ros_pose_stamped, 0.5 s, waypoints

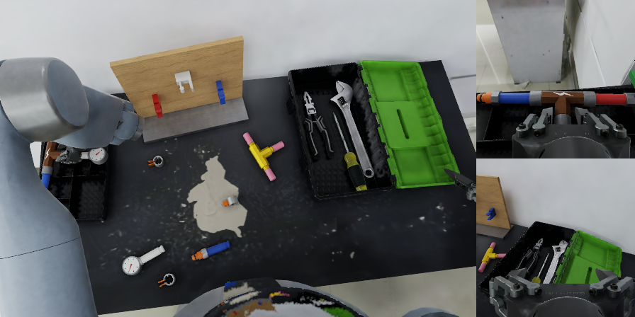R 298 -455 279, 76 31 -58, 37 -93 -1, 103. L 501 443 49, 9 71 -70, 99 -12 1, 35. Camera 111 15 940, 34 -4 -94, -12 -99 0
right_pose: {position: {x: 0.2978, y: -0.4549, z: 0.2788}, orientation: {x: -0.873, y: -0.167, z: -0.450, w: 0.090}}
right_gripper: {position: 0.1032}
left_pose: {position: {x: 0.5009, y: 0.4425, z: 0.0491}, orientation: {x: -0.689, y: -0.612, z: -0.292, w: 0.254}}
left_gripper: {position: 0.0354}

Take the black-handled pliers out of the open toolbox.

left_pose: {position: {x: 0.4965, y: 0.4139, z: 0.0917}, orientation: {x: -0.691, y: -0.613, z: -0.288, w: 0.253}}
left_gripper: {position: 0.0364}
